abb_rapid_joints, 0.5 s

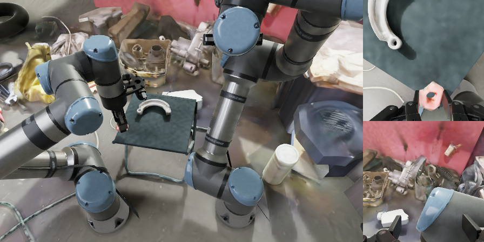R joints 63 -48 -78 -198 80 165, 271 -177 561, 79 -21 -58, -18 -98 11, 88. L joints -331 -138 121 -73 270 6, 192 166 291, 0 0 -100, -93 -38 0, 37. Camera -341 -3 971, 63 -4 -78, -4 -100 2
T_ROB_R: MoveAbsJ [62.7,-48.0,-77.6,-198.2,79.7,164.5], vmax, fine, tool0;
T_ROB_R: g_MoveTo 87.6;
T_ROB_L: MoveAbsJ [-331.5,-138.4,121.3,-72.9,270.0,5.9], vmax, fine, tool0;
T_ROB_L: g_MoveTo 37.4;

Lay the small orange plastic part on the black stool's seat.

T_ROB_L: MoveAbsJ [-333.4,-137.7,122.0,-74.2,270.0,6.0], vmax, fine, tool0;
T_ROB_L: g_MoveTo 0.0;
